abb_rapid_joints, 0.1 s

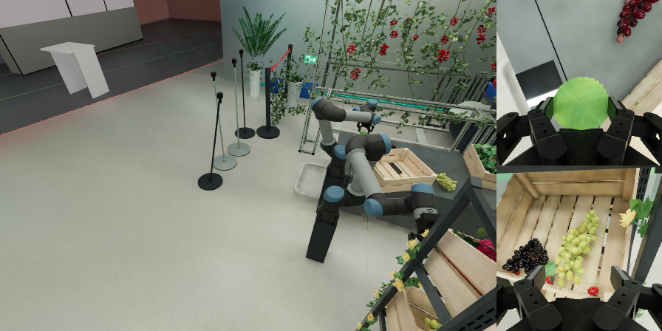R joints -246 -89 100 -167 -103 9, 338 -813 529, 16 -91 -39, -99 -15 -6, 78. L joints -138 -114 127 -111 -86 -27, 152 589 240, 5 13 -99, 93 -36 0, 63. Camera -110 -1486 1349, -28 72 -63, 93 37 0
T_ROB_R: MoveAbsJ [-245.8,-89.3,99.6,-167.0,-103.1,9.0], vmax, fine, tool0;
T_ROB_R: g_MoveTo 77.7;
T_ROB_L: MoveAbsJ [-138.1,-113.5,127.3,-110.7,-86.3,-26.8], vmax, fine, tool0;
T_ROB_L: g_MoveTo 63.4;

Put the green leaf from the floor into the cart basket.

T_ROB_R: g_MoveTo 77.8;
T_ROB_L: MoveAbsJ [-152.3,-116.9,129.0,-108.0,-84.8,-40.8], vmax, fine, tool0;
T_ROB_L: g_MoveTo 56.0;
